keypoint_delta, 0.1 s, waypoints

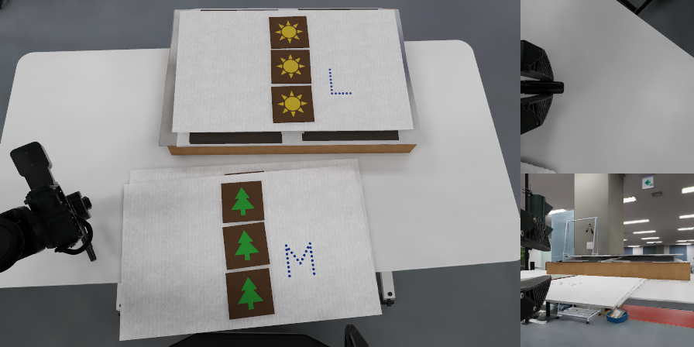R 175 810 -7, -31 0 95, 0 100 0, 32. L -392 822 233, -31 90 31, 86 13 48, 16. Camera 867, 1 93 36, 100 -1 0

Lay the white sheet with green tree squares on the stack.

R500500500500495500500504500 L488508496485498491513502506
